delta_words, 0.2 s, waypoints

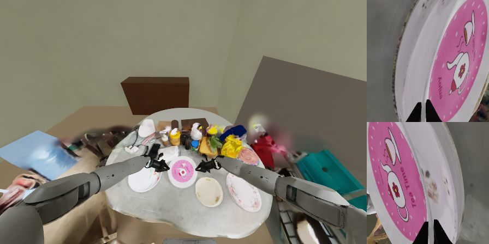R 107 823 385, -79 62 2, 62 79 0, 5. L -121 822 390, 78 63 0, 63 -78 0, 4. Base. Camera 880, 0 64 77, 100 0 0

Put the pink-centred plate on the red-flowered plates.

R right 2 down 6 near 3 ccw 1 tipright 1 close 5 L right 3 down 5 tipaway 0 close 4 B500500500
